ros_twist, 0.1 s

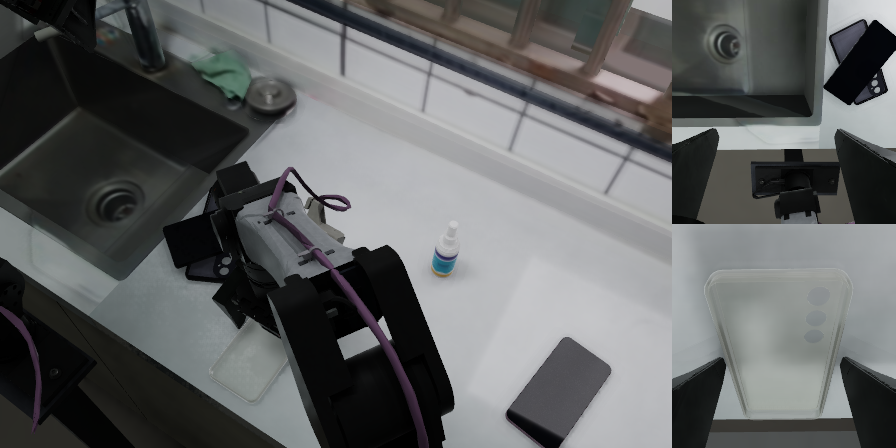R 191 31 14, 9 -1 -100, 0 -100 1, 86. L 270 352 315, 49 0 -87, 0 -100 0, 87. Camera -59 -235 769, 48 31 -82, 55 -84 0

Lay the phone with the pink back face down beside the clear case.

right_twist: {linear: {x: 0.008, y: -0.007, z: 0.080}, angular: {x: 0.17, y: -0.12, z: -0.02}}
right_gripper: {position: 0.087}
left_twist: {linear: {x: 0.000, y: 0.000, z: 0.000}, angular: {x: 0.00, y: 0.00, z: 0.00}}
left_gripper: {position: 0.087}
